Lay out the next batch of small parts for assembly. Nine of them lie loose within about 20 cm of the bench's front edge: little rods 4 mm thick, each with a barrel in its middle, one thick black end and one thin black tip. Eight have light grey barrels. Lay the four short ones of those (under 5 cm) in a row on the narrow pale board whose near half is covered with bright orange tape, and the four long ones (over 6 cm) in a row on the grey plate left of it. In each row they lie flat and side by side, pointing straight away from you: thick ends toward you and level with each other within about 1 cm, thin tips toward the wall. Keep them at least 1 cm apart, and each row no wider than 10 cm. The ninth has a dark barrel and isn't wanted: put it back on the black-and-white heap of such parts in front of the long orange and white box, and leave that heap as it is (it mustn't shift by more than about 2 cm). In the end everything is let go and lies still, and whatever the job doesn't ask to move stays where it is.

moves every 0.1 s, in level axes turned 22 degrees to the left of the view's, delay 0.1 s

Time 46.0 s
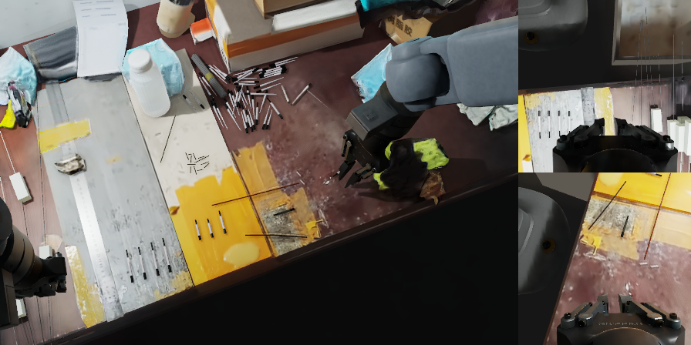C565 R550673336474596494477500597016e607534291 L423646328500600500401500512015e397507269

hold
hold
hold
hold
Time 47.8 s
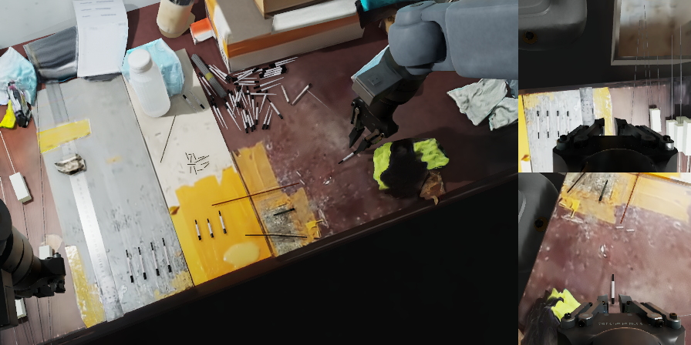C565 R563673349480598495475499597016e604536293 L423646328500600500401500512015e398507269

R502501499
R502501499
R502501499
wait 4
R498502500
R496503500
R495504499
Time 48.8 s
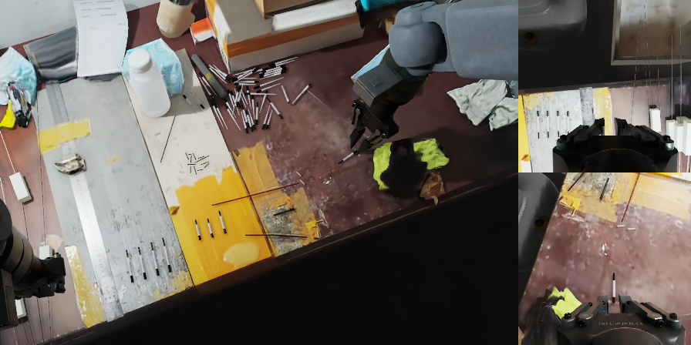C565 R563674349480598495475500597016e604536294 L423646328500600500401500512015e398507269

R494504500
R494503500
R494504501
R495505501
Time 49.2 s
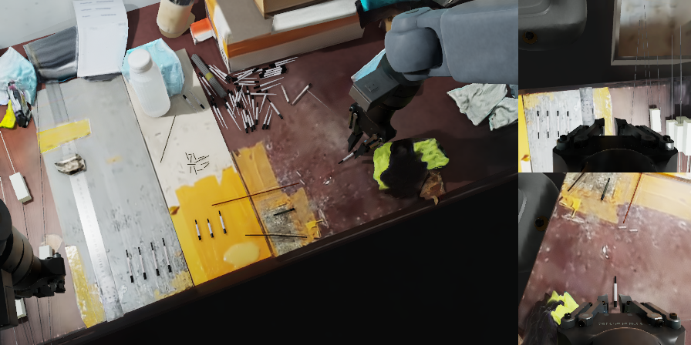C565 R562675349480598495475500597015e603538294 L423646328500600500401500512015e398507269

R496506501
R497503502
R497503502
R498504503
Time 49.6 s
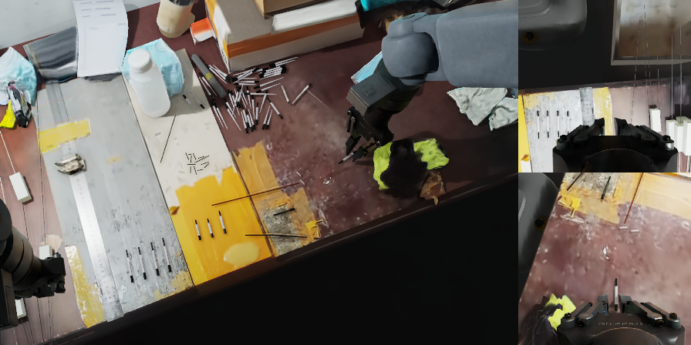C565 R561677348480598495475500597015e602539295 L423646328500600500401500512015e398507269

R498505502
R500500500
R500500500
hold
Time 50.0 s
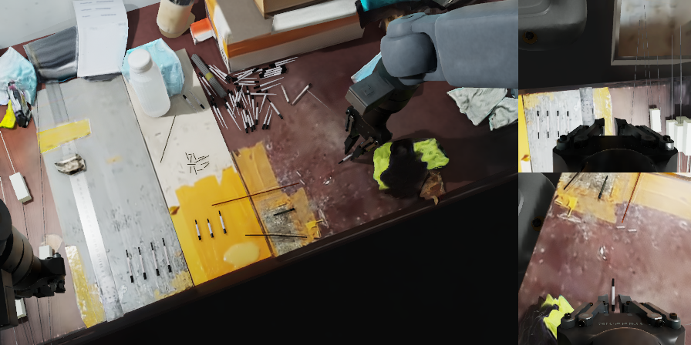C565 R561678349480598495475499597015e602539295 L423646328500600500401500512015e398507269

hold
R499502500500500500485
R498503500500500500485
R498501499500500500493
R498499499
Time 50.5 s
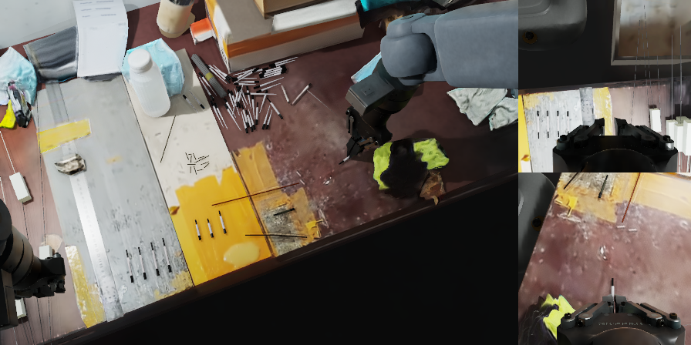C565 R561678349480598495475499597003e602539295 L423646328500600500401500512015e398507269

R498491500
R499483500
R500487501
R500496500
